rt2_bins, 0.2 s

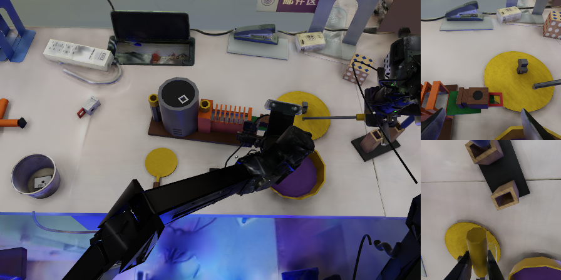R 427 -372 134, 25 -3 -97, -97 6 -25, 15. L 421 -162 103, 84 -19 -50, -22 -98 0, 82. Camera -11 8 840, 47 -2 -88, -2 -100 1

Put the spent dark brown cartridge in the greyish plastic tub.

0 128 128 128 128 128 128 255 132 127 125 129 128 131 16
